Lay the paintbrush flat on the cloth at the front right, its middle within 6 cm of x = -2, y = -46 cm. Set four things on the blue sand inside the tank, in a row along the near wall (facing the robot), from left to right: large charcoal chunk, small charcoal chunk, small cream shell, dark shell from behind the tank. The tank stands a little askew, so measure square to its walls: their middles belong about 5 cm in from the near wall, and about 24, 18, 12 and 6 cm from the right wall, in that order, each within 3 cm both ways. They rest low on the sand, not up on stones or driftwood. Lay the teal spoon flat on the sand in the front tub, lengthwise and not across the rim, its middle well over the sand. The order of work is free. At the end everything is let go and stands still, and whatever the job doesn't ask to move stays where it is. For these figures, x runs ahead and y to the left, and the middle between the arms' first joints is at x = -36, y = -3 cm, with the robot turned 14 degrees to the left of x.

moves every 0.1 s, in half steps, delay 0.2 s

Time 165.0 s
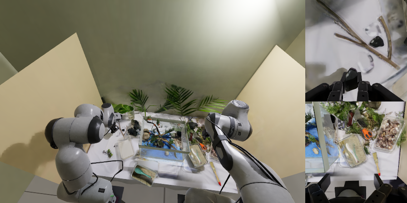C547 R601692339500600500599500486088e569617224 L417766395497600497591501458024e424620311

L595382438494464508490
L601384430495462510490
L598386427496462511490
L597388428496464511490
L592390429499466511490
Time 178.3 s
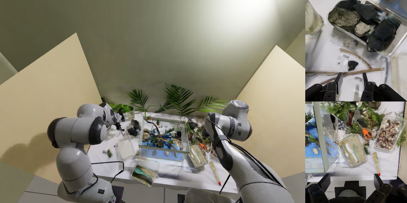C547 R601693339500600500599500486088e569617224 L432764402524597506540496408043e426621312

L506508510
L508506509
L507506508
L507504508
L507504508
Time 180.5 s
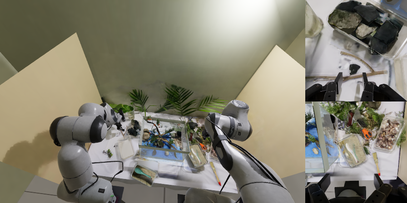C547 R601693339500600500599500486088e569617224 L434767404526596506538496407043e425623315

L508516503
L510516502
L510514502
L510516502498494501500
L508516503498494504500
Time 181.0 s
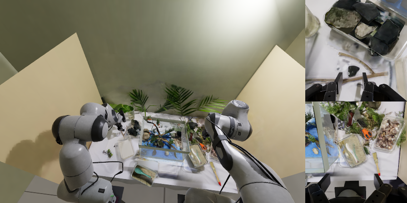C547 R601693339500600500599500486088e569617224 L435769404526597504537494407043e426624317

L507514505498494504500
L507516505500494503500
L508518503500494503500
L508516503500494503500
L508518503
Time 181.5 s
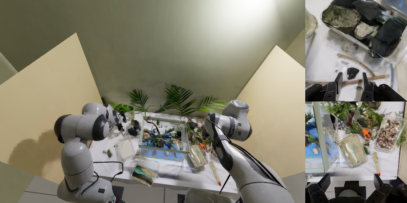C547 R601693339500600500599500486088e569617224 L436772404525597504538494408043e426625319

L507518505
L507514505
L507516505
L507518505
L505516503
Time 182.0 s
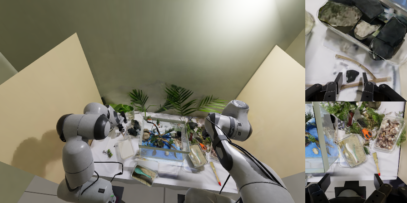C547 R601693339500600500599500486088e569617224 L436775404525597504538494408043e427627321

L505514503
L503512503
L501510504
L501510504
L501512504
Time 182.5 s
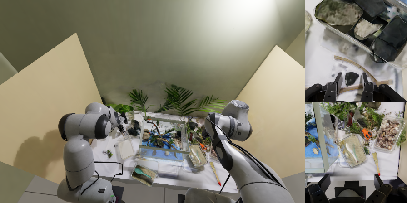C547 R601693339500600500599500486088e569617224 L437777404525597504539494408043e427628322

L501514504
L501516504
L500520503
L500522503
L500524503
L500500500500500500500
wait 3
L502500499500500500460
L502500499500500500460
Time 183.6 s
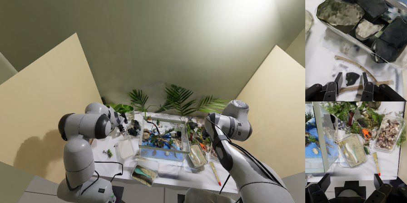C547 R601693339500600500599500486088e569617224 L437777404525597504540493408043e427628323

L499502498500500500461
L499504496500500500471
L499504496500500500480
L499504496500500500480
L499504496498500501480
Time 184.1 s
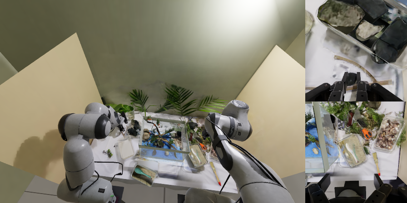C547 R601693339500600500599500486088e569617224 L437777405526597504540494408020e427628322

L499504496
L499504496
L499504496
L499504496
L499504496
L499504496
L499504496
L499504496
L499504496
L499504496
L499504496
L499504496
L496488495
L493474495
L485446495
L478416493
L482386489499496498490
L490366485499492498490
L520354469496482498490
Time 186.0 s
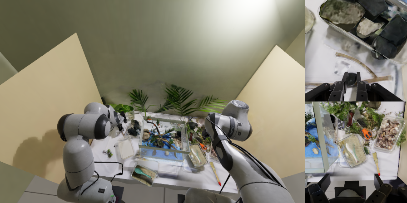C547 R601693339500600500599500486088e569617224 L435774405524597503539494408020e427627320

L547352451493472501490
L575352434490462504490
L563388442491470502490
L568388438491466502490
L568388435490462504490
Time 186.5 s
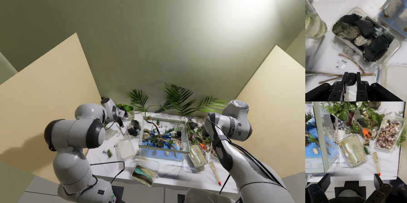C547 R601693339500600500599500486088e569617224 L440754402522598502551491414020e426618306

L575376431487454506490
L590366429488452508490
L598362430489450509490
L601364430489450509490
L601370433489448509490
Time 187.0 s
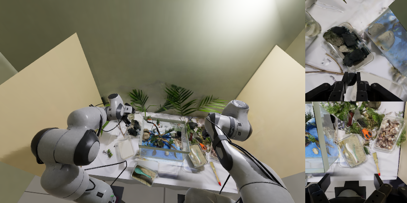C547 R601693339500600500599500486088e569617224 L455736393517599499570487430020e426613291

L603376439491448511490
L606380444491446511490
L601408448494452511490
L594434452495460510490
L586456456495464510490
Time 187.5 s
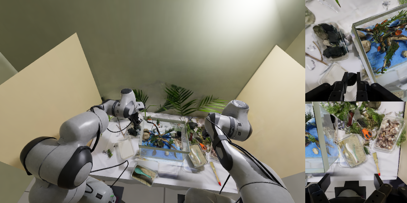C547 R601693339500600500599500486088e569617224 L476717382511599497589488457020e426610279

L557470468495474507490
L553490469497480505490
L554508471498482504490
L564522467498482504490
L554518474500486503490
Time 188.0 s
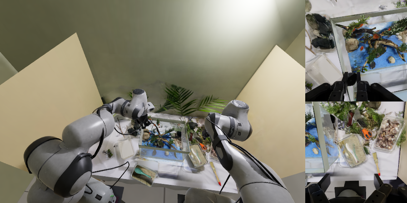C547 R601693339500600500599500486088e569617224 L490713374507600495596492474020e429610278

L554530477501490502490
L551540479503490500490
L554552477503490500490
L542542481504494499490
L544546480504494499490
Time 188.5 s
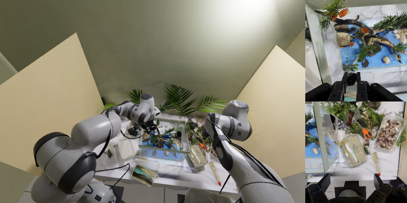C547 R601693339500600500599500486088e569617224 L500720367505600493598493481020e432611281

L544550480506494500490
L548558476506494500490
L539544481504496499490
L542548479506496498490
L544550480506496498490
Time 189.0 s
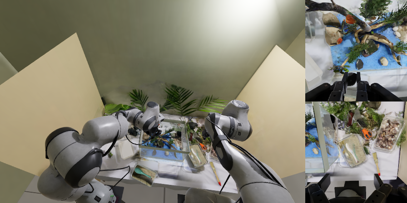C547 R601693339500600500599500486088e569617224 L508732362504600492599495484020e435612286

L548558476506494498490
L539544481504496499490
L542548481504494499490
L544550483506494498490
L551558479506494498490
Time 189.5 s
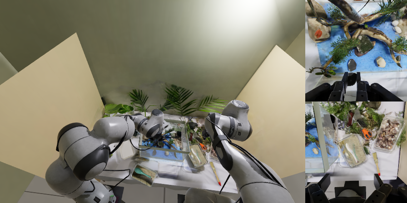C547 R601693339500600500599500486088e569617224 L515744357504600492599495486020e440614291

L542544484506496498490
L538552485503496497490
L536556490505496496490
L530548495505496496490
L527550497505496496490
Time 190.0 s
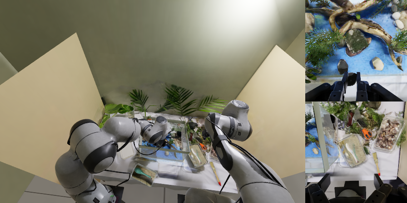C547 R601693339500600500599500486088e569617224 L521756352503600492599496487020e446618298

L521546500
L518540505505498496490
L515530508505498496490
L515522511505498496490
L513514512506498498490
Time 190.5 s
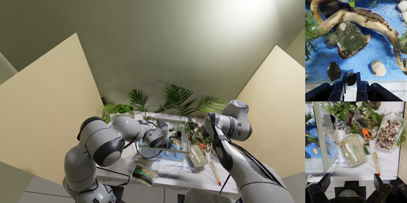C547 R601693339500600500599500486088e569617224 L524767349503600492599496488020e450622304

L515508514506498498490
L515506514506498498490
L516498515505498496490
L517498517505496496490
L516500518505496496490
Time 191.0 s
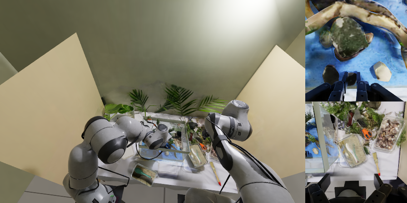C547 R601693339500600500599500486088e569617224 L524773348503600492599496488020e453624307

L516502518506498495490
L515500517506498495490
L515498517505498496490
L515498517505498496490
L515498517505498496490
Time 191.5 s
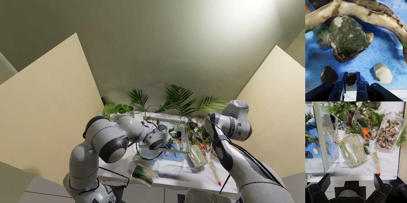C547 R601693339500600500599500486088e569617224 L524774348503600492599496488020e453625308

L515498517505498496490
L515498517505498496490
L515498517505498496490
L513498515505498496490
L512498514
L509498511
L508498509
L508498509
L508498509
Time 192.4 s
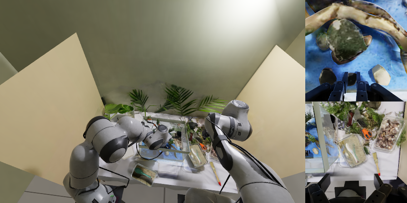C547 R601693339500600500599500486088e569617224 L525774349504600493599495488020e454625308

L507498508502498499514
L507496508502498499510
L507496508502500499510
L505494506
L504468507
L502442511
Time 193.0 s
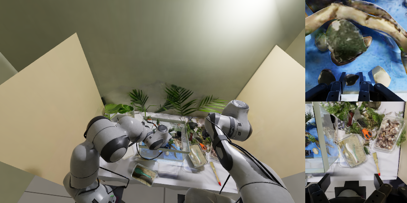C547 R601693339500600500599500486088e569617224 L525775349504600493599495489030e454626308

L498400513
L492362512
L487328506
L486354499
L483348493501502502500
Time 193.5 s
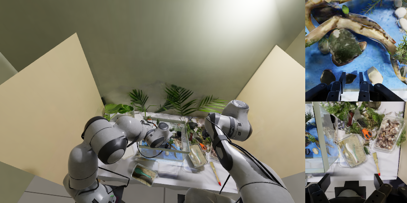C547 R601693339500600500599500486088e569617224 L527767352505600495599495490030e452623305

L485348489
L487334488
L491320489500502503500
L489360488
L488360486
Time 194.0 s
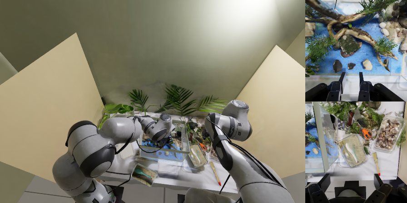C547 R601693339500600500599500486088e569617224 L527742354503600497599496491030e444616293

L490358485497502503510
L491342487497502503510
L492334488498502504537
L492334488500502503529
L492360485500502503540
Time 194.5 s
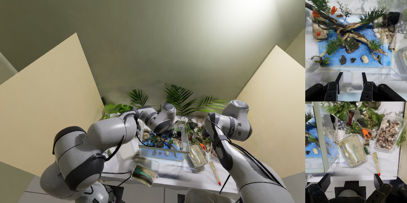C547 R601693339500600500599500486088e569617224 L527718356501600499600499490041e438613284

L490388485500502503536
L488428484497502503526
L488458484497502503517
L488476484497502503508
L487482482
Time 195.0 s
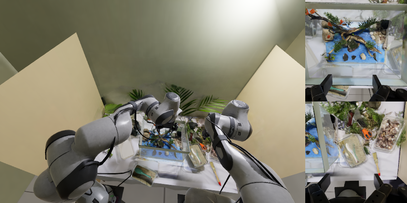C547 R601693339500600500599500486088e569617224 L528698356501600501600499490084e436611280

L487484482
L487484482
L487484485
L487484485
L487484485
L488484484
L487484482
L490482485
L489482488
L489482488
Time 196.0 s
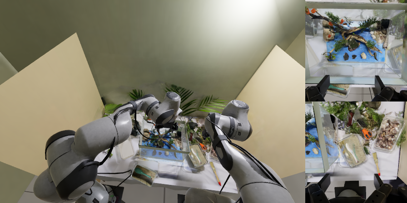C547 R601693339500600500599500486088e569617224 L528697356500600501599500490088e436611280

L489482488
L491484487
L491484487
L491484487
L491484487
L489484488
L491484489
L495488491
L496492493
L498496494
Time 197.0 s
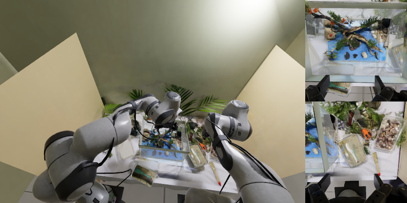C547 R601693339500600500599500486088e569617224 L527696355499600501599501490088e435611279

L498496494
L498496494
L498496494
L498496494
L498496494
L500496494
L500498494
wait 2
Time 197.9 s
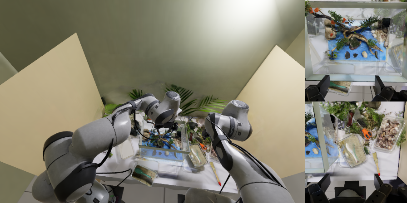C547 R601693339500600500599500486088e569617224 L526695355499600501599501490088e435611278

hold
hold
hold
hold
hold
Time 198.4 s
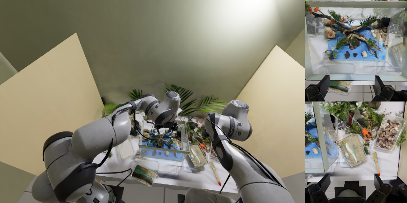C547 R601693339500600500599500486088e569617224 L526695354500600500599500489088e435611278

done
